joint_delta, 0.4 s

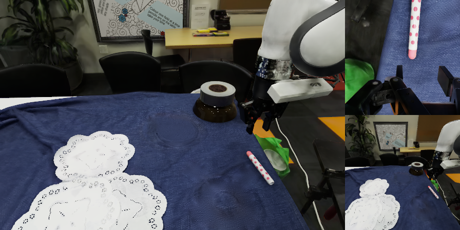R joints -4 5 -15 -149 3 153 34, 408 -147 123, -2 1 -100, 84 54 -1, 50. Camera 502 354 479, 27 -78 -56, -95 -32 -2

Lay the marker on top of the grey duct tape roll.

R513571546433557651520499
